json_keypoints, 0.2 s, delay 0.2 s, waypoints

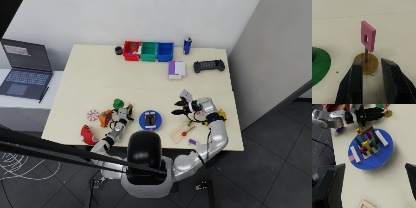R 320 -121 193, 9 86 -51, 88 -31 -36, 64. L 401 150 23, 94 -25 -25, -26 -97 2, 20. Camera -110 -47 1058, 47 3 -88, 2 -100 -2
{"right": {"points": [308.9, -223.9, 253.7, 283.1, -108.2, 207.6, 357.2, -134.3, 177.5]}, "left": {"points": [288.8, 180.9, 52.7, 396.0, 131.4, 23.6, 406.1, 169.5, 22.8]}}

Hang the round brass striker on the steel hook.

{"right": {"points": [308.5, -223.8, 253.6, 283.1, -108.1, 207.7, 356.8, -134.1, 177.6]}, "left": {"points": [307.2, 181.6, 46.1, 414.5, 132.5, 16.8, 424.8, 170.8, 17.0]}}
